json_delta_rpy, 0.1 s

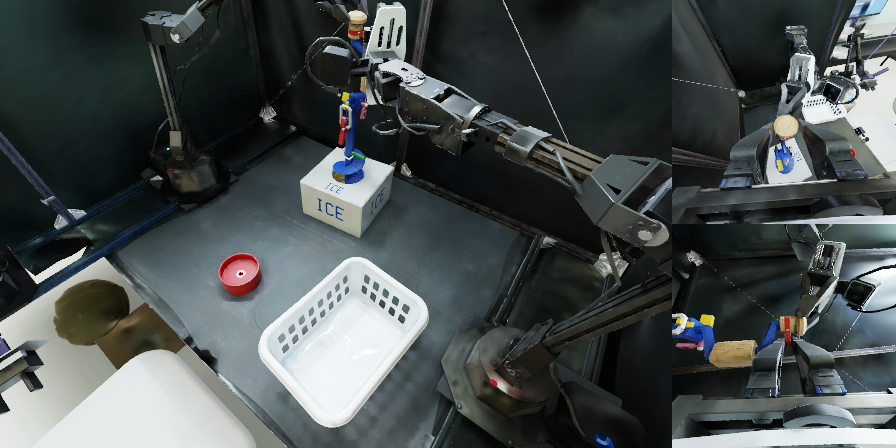R 207 4 459, 61 79 7, -1 -8 100, 7. L 208 37 486, -22 -88 -43, -97 24 1, 37. Camera -345 -354 654, 54 42 -73, 62 -79 0

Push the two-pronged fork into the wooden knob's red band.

{"right": {"position": {"x": -0.3, "y": 0.1, "z": 0.4}, "rotation": {"roll": -0.1, "pitch": 0.1, "yaw": -0.2}, "grip": 0.00}, "left": {"position": {"x": -0.2, "y": 0.4, "z": 0.7}, "rotation": {"roll": 0.1, "pitch": -0.2, "yaw": -0.2}, "grip": 0.00}}
